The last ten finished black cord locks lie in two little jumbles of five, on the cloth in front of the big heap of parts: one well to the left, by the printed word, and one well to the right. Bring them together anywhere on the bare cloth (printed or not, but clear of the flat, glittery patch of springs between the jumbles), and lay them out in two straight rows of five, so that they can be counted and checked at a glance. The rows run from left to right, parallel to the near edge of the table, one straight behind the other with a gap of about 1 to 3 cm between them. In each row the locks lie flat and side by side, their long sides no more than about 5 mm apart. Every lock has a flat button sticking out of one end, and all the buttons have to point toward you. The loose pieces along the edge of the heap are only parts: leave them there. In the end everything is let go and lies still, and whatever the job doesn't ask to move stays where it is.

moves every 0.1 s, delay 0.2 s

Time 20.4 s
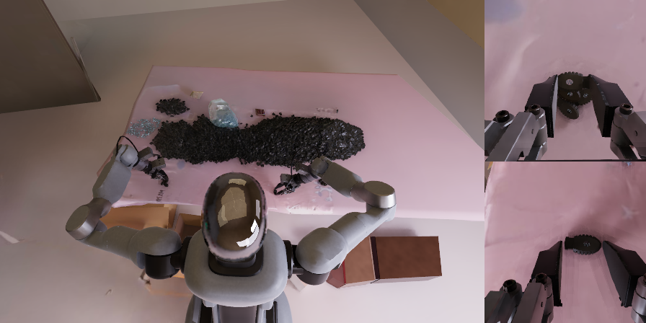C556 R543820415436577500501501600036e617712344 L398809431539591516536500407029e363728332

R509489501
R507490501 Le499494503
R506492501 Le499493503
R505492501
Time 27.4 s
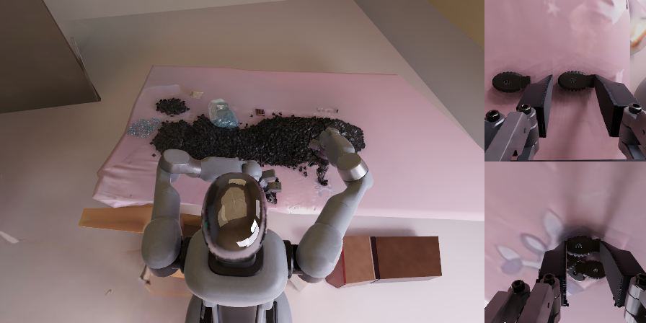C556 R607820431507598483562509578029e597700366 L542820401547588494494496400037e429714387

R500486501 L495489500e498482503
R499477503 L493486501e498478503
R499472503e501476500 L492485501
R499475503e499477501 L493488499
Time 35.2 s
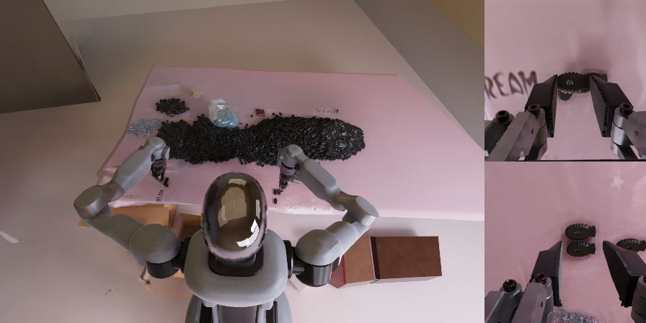C556 R548812413495600498490498401036e606738342 L390810430482598504529501596029e368719346

hold
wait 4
R509495501500500500506 L510498498500504500500
R518489503500500500506 L521497497501508500500
R539487508500498494505 L540495495501516501500
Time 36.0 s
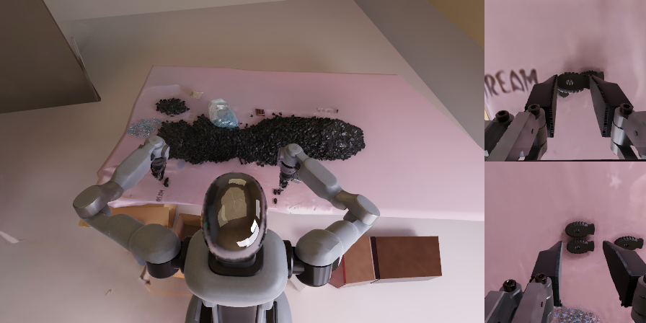C556 R549811413495600498490497401037e608734342 L392809430482598505530501595029e368719346

R553489510499497489500 L553495493501523502500
R564494511499497483500 L562495491501529502500
R567498512499496480500 L560496490502531502500
R566503511498495480500 L558498490502531501500
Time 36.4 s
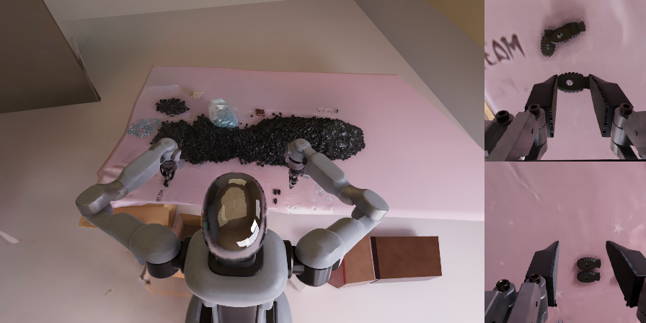C556 R568806417508600498493499400041e612725344 L410807429482598512557500582029e370720349

R566506511498496480500 L556499491502532501500
R555511509499497484500 L552500492503532501500
R543514507499497488500 L551501492503531501500
R530515504500498492500 L549502491503531501500
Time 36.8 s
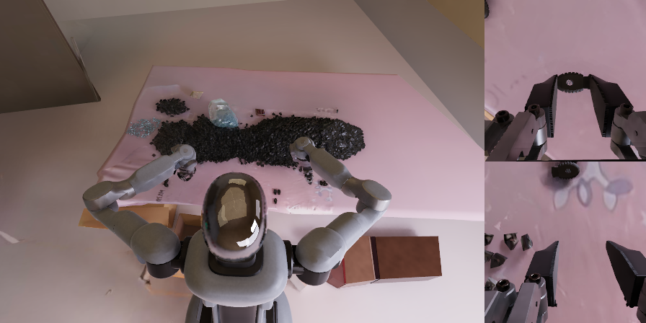C556 R593808422534594499499499400041e612718347 L433806427487597523587500549029e373721353

R520515502500499495500 L548501492503532500500
R510509501 L546501492502531500500e508493512
R503504501 L545501492502531500500e510491513
Re499494504 L545501493503531499500
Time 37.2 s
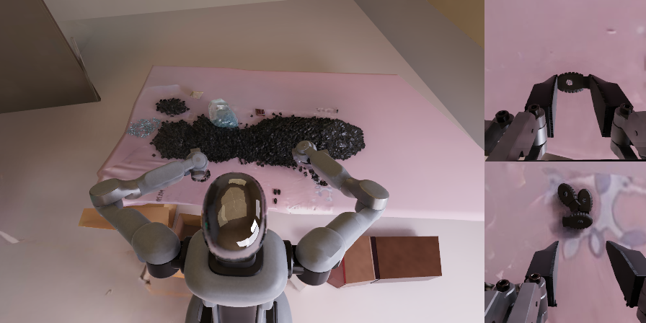C556 R602813424542591500501499400041e611718348 L452806424499595530600499506029e377721357

Re500493504 L543502492503531499500
R502499501 L544502491502531499500
L544501491502530499500e516478520
L544501493502530499500e521458528
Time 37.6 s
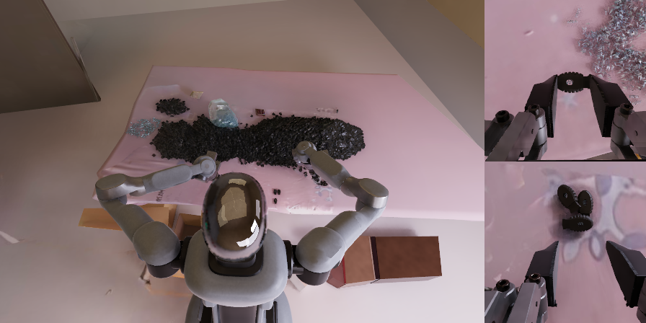C556 R602813424542591500501499400041e611717349 L471806422514594531592499461029e381717363

L541501495502530499500
L541502495502530499500
L541503494502530499500e533473523
L545503495501530499500e538476523
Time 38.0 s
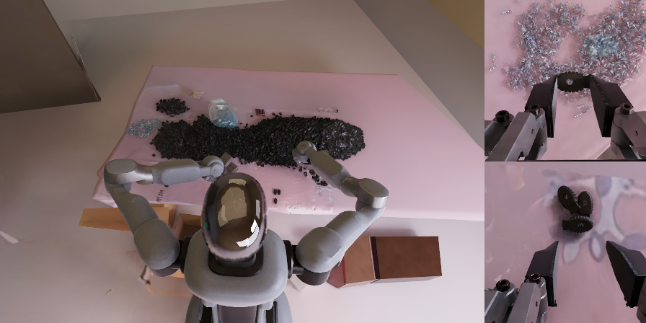C556 R602813424542591500501499400041e611717349 L491807419530592524566498425029e391706373

L546503496501529499500
L550503497501529498500
L554504496501529498500
L552508498501525498500e560490516
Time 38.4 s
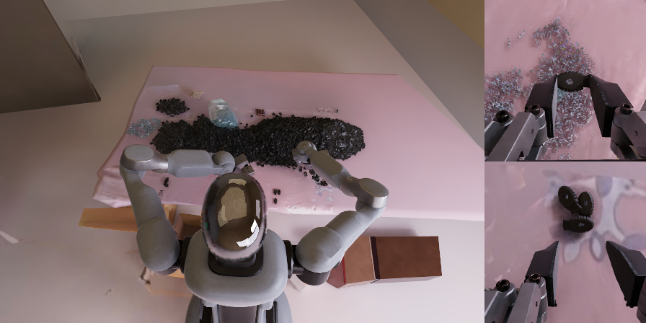C556 R602813424542591500501499400041e611717349 L515807414542590506520497402029e410698383

L549512498501522498500e559497512
L535517502501514500500
L528518503500506500500
L518519503
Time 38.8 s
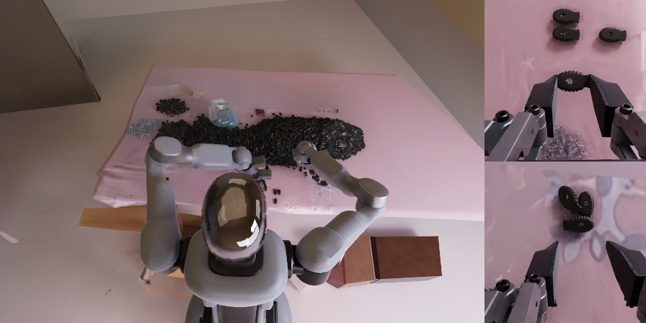C556 R602813424542591500501499400041e611717349 L533811413545589495493498400029e427698388

L513517501
L505511502
L501505502
L498501503
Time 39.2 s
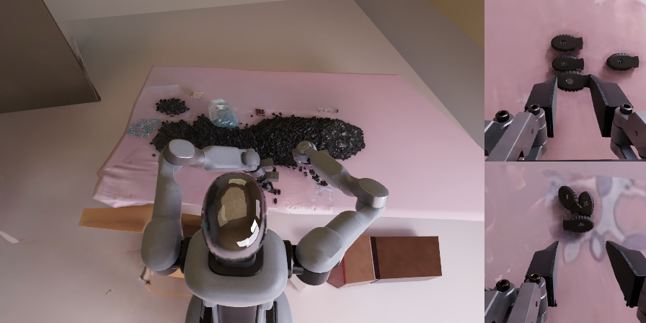C556 R602813424542591500501499400041e611717349 L539817413545589494492497400029e435702389

L499501501
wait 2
R505505500500499500500 L499504502501499501500
R510511501499498500500 L498506502501498501500
R512515499 L499508500
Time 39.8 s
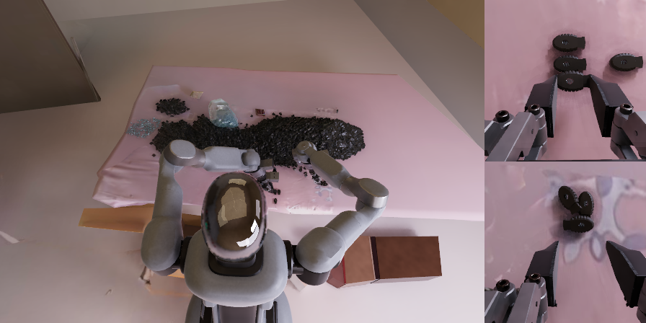C556 R602813425542591501502500400041e611717349 L539817414545589495493498400029e436703389

R511515499499499500500 L499508499
R506512498 L500507500
R504510498 L500505500e497509499
R503507499 L500502500e496508499
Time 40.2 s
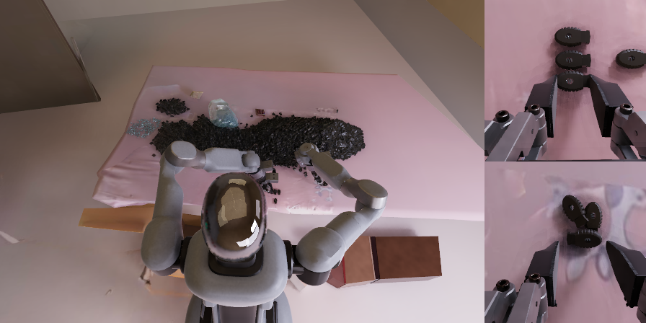C556 R606819425542591501504499400041e611719348 L539820414544590496494498400029e436704389

R502505499
R500503499500500500480 L500500500499499500514
R499502499500500500480 L500500500499499500508
R499501499500500500486 L500500500499499500505
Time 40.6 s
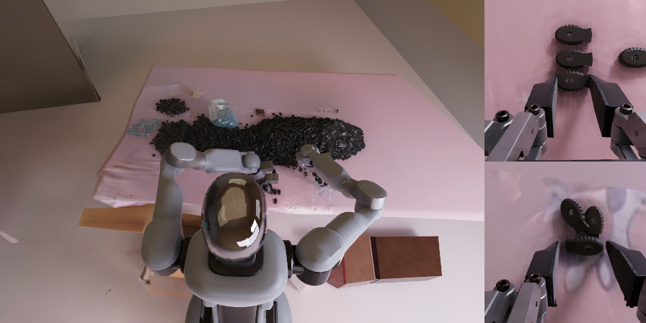C556 R607820425542591500504499400036e611720348 L539821414544590496494499400031e436706389

R499501500500500500494
R499501500500499501494
R499501499500499501494
R500500499500500500504 L499499499
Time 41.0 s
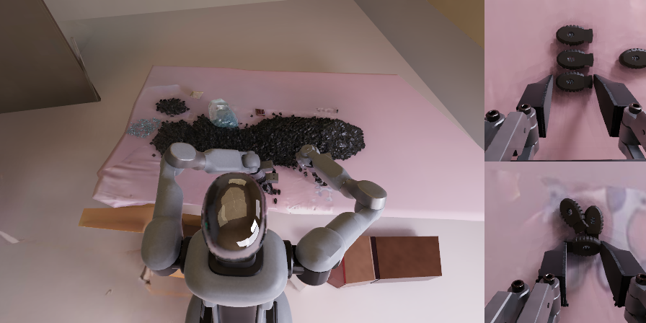C556 R607820425542591501504499400029e611720348 L539821414544590496495498400037e435706389

R500499499 L498497500
R499492499 L497493500
R499486500 L496488500
R497476502 L495484500
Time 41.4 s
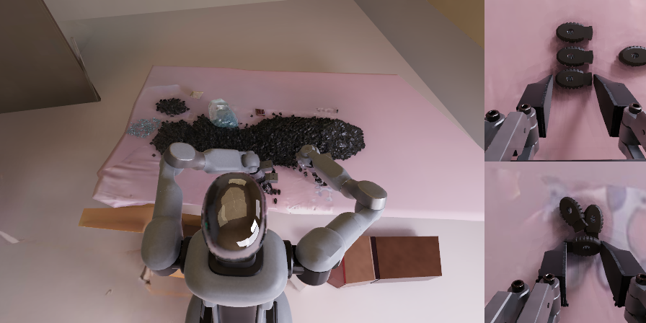C556 R606820424542591500504498400029e611719348 L538820414544590496495498400037e434705389

R496472502 L494483500
R495475503 L495486500
R496481503 L497489499
R498489502 L499493499
